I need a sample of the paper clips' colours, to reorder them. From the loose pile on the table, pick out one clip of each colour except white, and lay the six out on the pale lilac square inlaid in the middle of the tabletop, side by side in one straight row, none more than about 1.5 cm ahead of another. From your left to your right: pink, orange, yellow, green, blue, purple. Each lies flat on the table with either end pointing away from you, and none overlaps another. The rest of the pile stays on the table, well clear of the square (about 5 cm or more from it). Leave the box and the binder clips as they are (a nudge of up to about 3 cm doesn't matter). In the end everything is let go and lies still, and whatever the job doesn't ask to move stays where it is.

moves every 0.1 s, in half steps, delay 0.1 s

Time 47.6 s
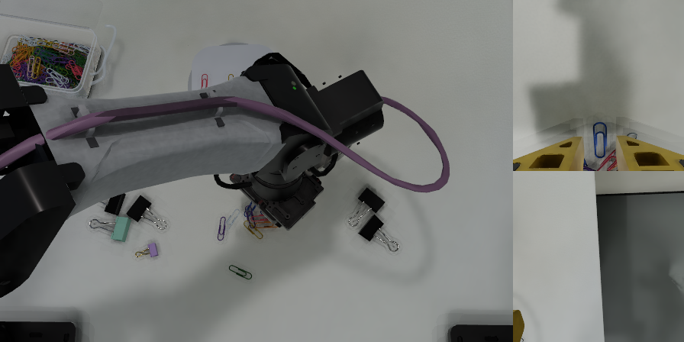C571 R588598322503588547600498498094 L499670297499600499570501429018

L502520502
L502518502
L502518502
L502516502
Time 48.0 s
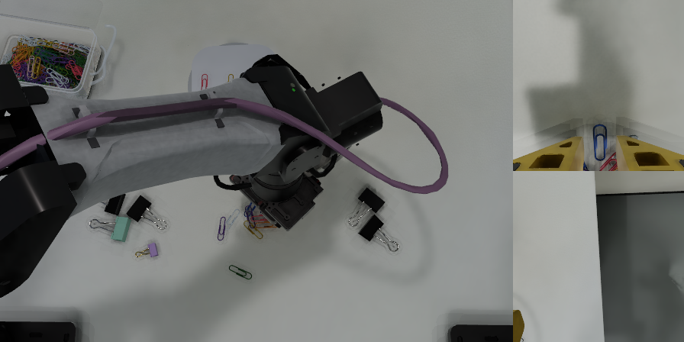C571 R588598322503588547600498498094 L500671297499600500570500429018

L502516502
L500514502
L500508500
hold
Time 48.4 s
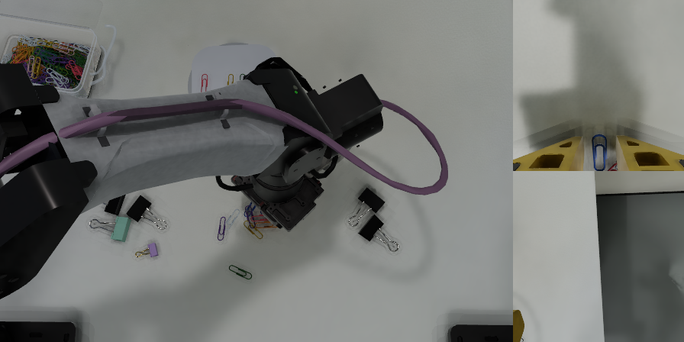C571 R588598322503588547600498498094 L500672297499600499570501429018

L500500500500498500489
L500498500500500500489
L498498500500500500495
hold
